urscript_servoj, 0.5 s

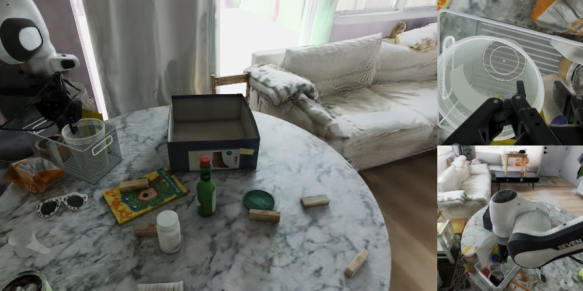R joints 15 24 11 -109 -15 131 12, 574 245 125, 2 -11 -99, -37 92 -11, 38. Camera 243 -503 576, 68 45 -58, 57 -82 2
servoj([0.2652, 0.4166, 0.1835, -1.8947, -0.2576, 2.2945, 0.2142])
rq_move(145)

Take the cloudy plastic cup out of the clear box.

servoj([0.2646, 0.4021, 0.1767, -1.9296, -0.2580, 2.3348, 0.2152])
